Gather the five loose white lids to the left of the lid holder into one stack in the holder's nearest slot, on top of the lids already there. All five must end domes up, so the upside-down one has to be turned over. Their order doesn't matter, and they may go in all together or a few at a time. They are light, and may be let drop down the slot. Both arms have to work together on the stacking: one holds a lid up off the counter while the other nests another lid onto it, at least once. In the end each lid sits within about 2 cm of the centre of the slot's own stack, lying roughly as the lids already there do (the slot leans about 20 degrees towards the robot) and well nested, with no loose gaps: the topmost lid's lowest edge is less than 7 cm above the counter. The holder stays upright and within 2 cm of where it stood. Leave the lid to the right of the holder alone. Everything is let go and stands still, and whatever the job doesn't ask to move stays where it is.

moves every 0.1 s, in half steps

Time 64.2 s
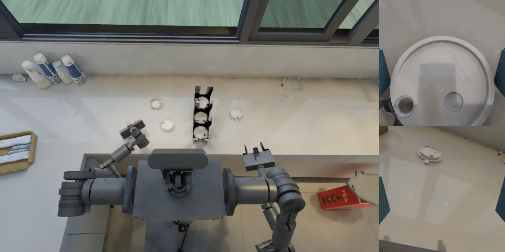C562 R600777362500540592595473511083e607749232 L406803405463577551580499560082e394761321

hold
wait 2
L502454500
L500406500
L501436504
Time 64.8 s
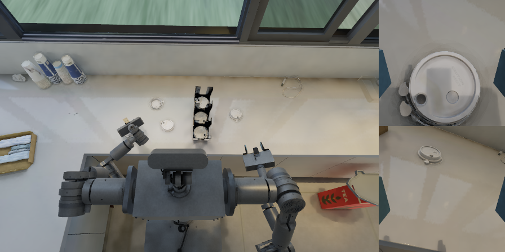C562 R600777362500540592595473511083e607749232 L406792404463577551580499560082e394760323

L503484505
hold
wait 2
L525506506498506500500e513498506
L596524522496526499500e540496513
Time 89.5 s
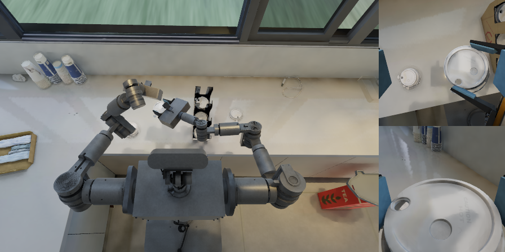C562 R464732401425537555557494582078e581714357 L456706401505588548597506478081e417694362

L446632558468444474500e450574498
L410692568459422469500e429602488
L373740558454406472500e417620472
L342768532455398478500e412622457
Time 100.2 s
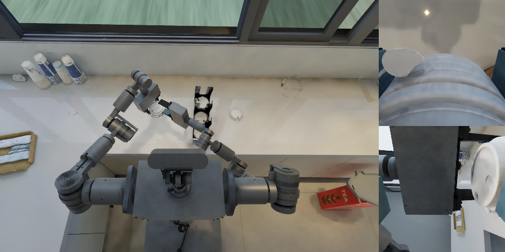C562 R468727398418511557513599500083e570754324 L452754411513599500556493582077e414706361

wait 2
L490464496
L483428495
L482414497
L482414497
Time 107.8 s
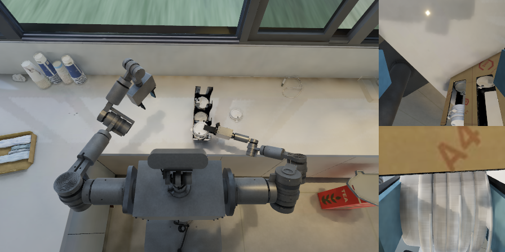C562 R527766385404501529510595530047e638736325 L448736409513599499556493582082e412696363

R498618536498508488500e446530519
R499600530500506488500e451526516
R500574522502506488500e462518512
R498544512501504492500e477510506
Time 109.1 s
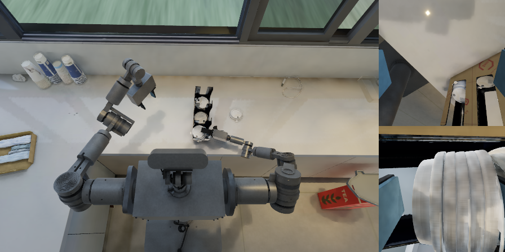C562 R526789391407511535522593528060e628741329 L448736409513599499556493582082e412696363

hold
hold
R536506492e520494491
R602514472e556482471
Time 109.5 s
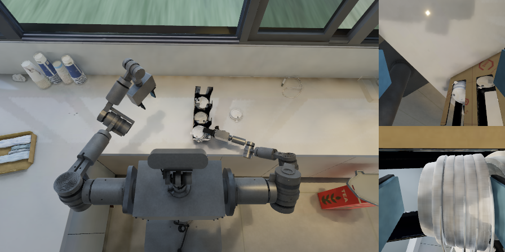C562 R532788390407509535520593529060e630741328 L448736409513599499556493582082e412696363

R617516467e563478464
R563512484e532488481
R513504496
R500500500
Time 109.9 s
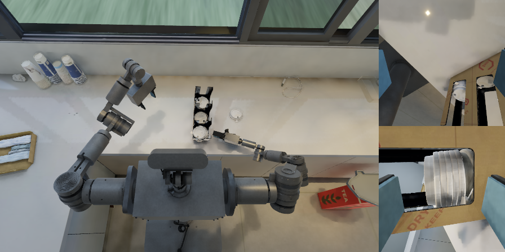C562 R544791387407511536522593529060e637738324 L448736409513599499556493582082e412696363

hold
hold
R487470494501488496460
R474438487499478492460
R486452498501488494460
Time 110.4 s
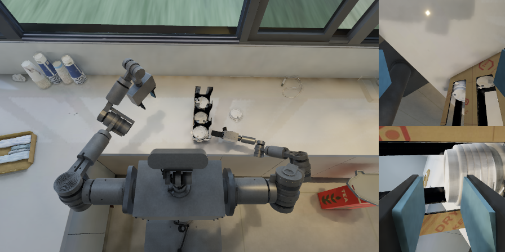C562 R540783385405514527522593530020e639733327 L448736409513599499556493582082e412696363

R500486502502498498473
R502502500500500500488
hold
hold
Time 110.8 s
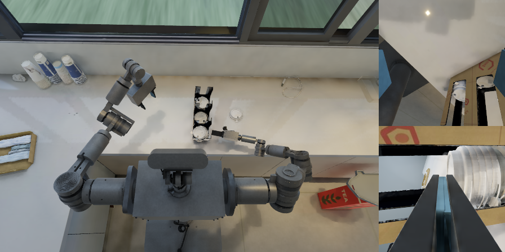C562 R541783385405514526522593531000e639732328 L448736409513599499556493582082e412696363

R468500509e480508511
R407502523e444524531
R393498521e436526534
R442494507e467512517
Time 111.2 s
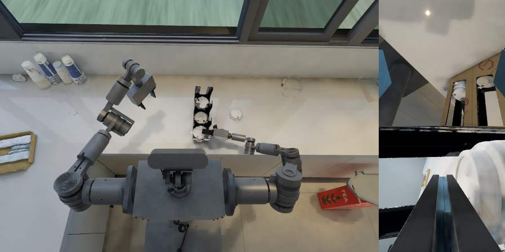C562 R525784388404514526522593530000e631735332 L448736409513599499556493582082e412696363

R488498500
hold
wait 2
R502502500
R502504500
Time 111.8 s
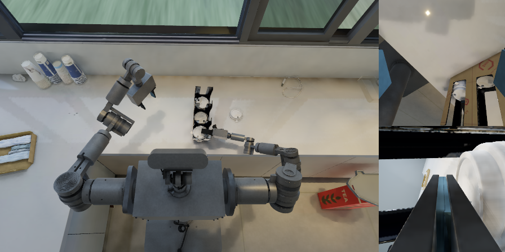C562 R525784388404514526522593530000e630736333 L448736409513599499556493582082e412696363

R502504500
R504504501
R504506503
R502504502
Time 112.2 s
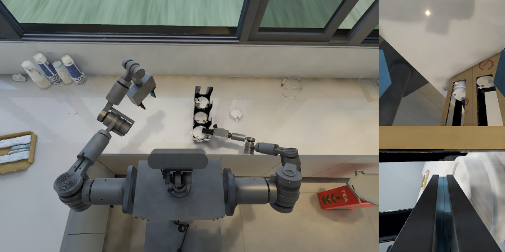C562 R526784389405514526522592531000e630736333 L448736409513599499556493582082e412696363

R502504500
R504504501
R504504501
R504504501
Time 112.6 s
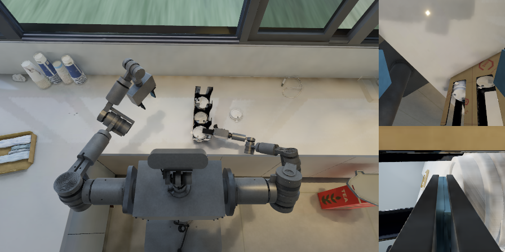C562 R527785390405514526522592531000e630736333 L448736409513599499556493582082e412696363

R504504501
R504504501
R504504501
R504504501
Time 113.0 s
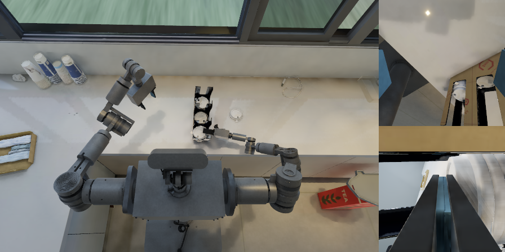C562 R528786390405514526522592531000e630736333 L448736409513599499556493582082e412696363

R504506499
R502504498
R502504500
R502504500
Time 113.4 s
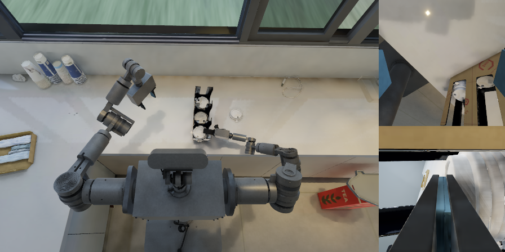C562 R528786390404514526522593531000e630736332 L448736409513599499556493582082e412696363

R504506501
R504506501
R502504500
R502504500
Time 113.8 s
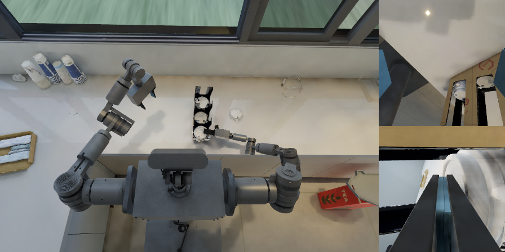C562 R529787390405514526522592531000e629737332 L448736409513599499556493582082e412696363

R502504500
R502504502
hold
hold
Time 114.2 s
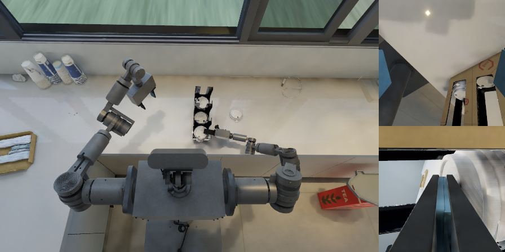C562 R529788390405514526522592531000e630737332 L448736409513599499556493582082e412696363

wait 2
R509488493
R516476487
R524486490
R527496494
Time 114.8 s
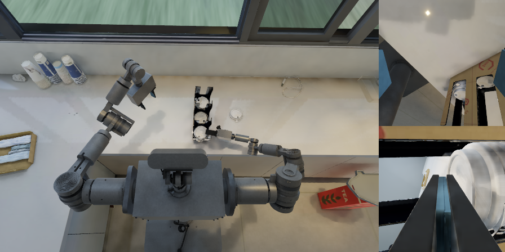C562 R531785388404514526522593530000e633735331 L448736409513599499556493582082e412696363

R527502496
R523502496
R519500495
R517500497
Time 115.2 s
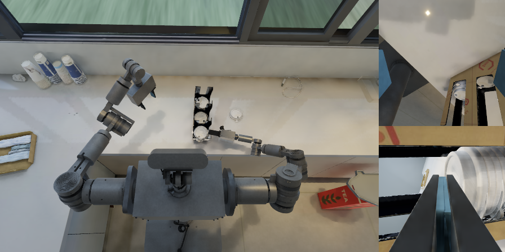C562 R537785387405514526522593531000e636734329 L448736409513599499556493582082e412696363

R517500497
R517500497
R514500498
R512500498
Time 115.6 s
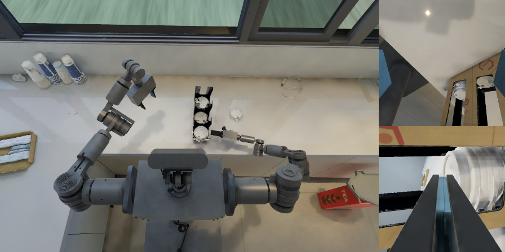C562 R540785386405514526522593530000e638733328 L448736409513599499556493582082e412696363

R511500498
R509502497
R507502497500500500540
R508500499500500500540
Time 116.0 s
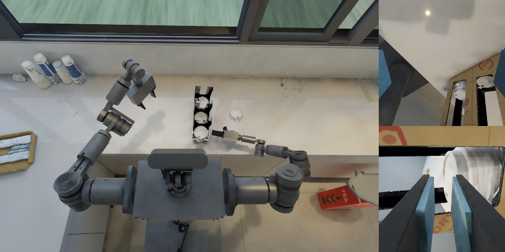C562 R541785386405514526522593531022e639733328 L448736409513599499556493582082e412696363

R508500499500500500540
R506502499500500500539
R506502499500500500522
R506500499500500500506
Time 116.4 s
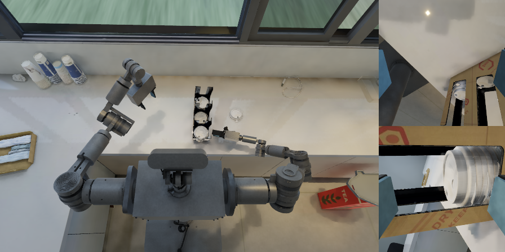C562 R542785386404514526522593531070e639732328 L448736409513599499556493582082e412696363

R506500499
R506500499
R506500499
R506502499
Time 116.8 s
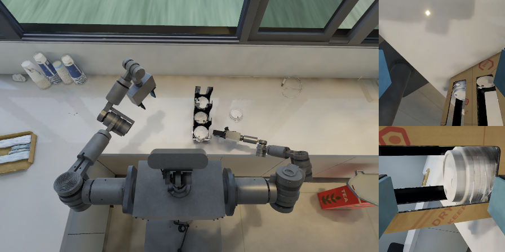C562 R544785385404514526522593531070e640732327 L448736409513599499556493582082e412696363

R506502499
R506500499
R506500499
R506500499
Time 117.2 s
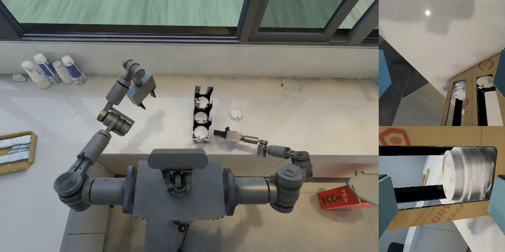C562 R545785385404514526522593531070e640732327 L448736409513599499556493582082e412696363

R504502499
hold
hold
hold
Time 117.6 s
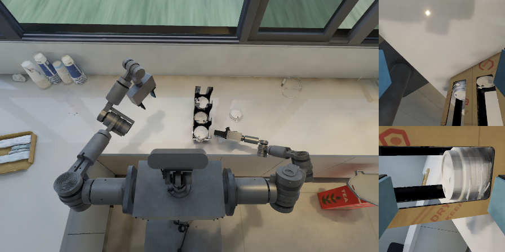C562 R545785385404514526522593531070e640732327 L448736409513599499556493582082e412696363

hold
hold
hold
hold
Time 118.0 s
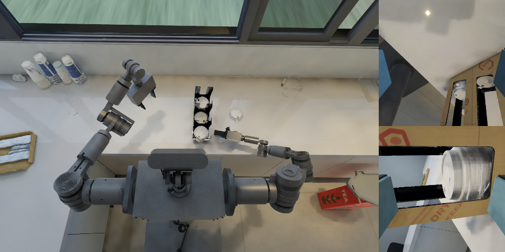C562 R545785385404514526522593531070e640732327 L448736409513599499556493582082e412696363

hold
hold
hold
hold
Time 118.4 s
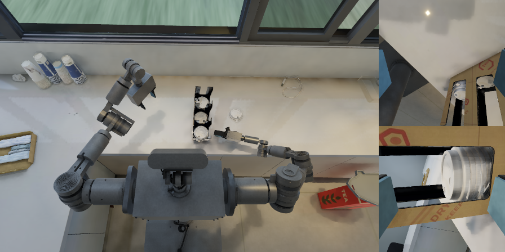C562 R545785385404514526522593531070e640732327 L448736409513599499556493582082e412696363

hold
hold
hold
hold
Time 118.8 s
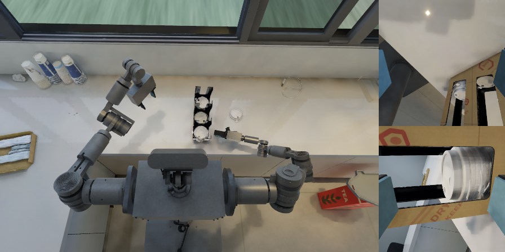C562 R545785385404514526522593531070e640732327 L448736409513599499556493582082e412696363

done
